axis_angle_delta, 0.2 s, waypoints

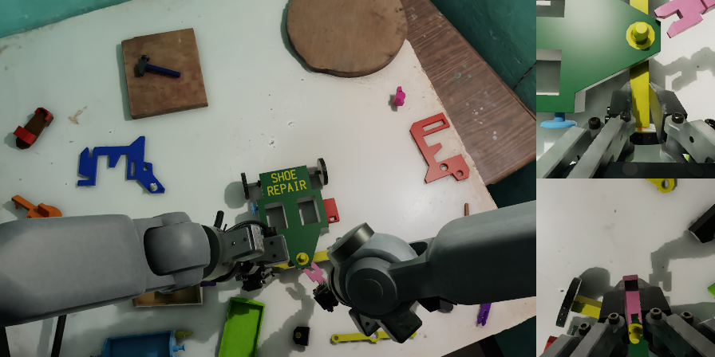R 299 45 55, 8 10 -99, -71 70 1, 13. L 334 129 33, 13 -49 -86, -97 -26 1, 16. Camera 183 140 922, 33 2 -94, 6 -100 0

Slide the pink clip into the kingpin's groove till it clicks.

right position: 0.3 0.1 0.0; rotation: 0.32 -0.87 -0.38 0.3; gripper: 0.0
left gripper: 0.0
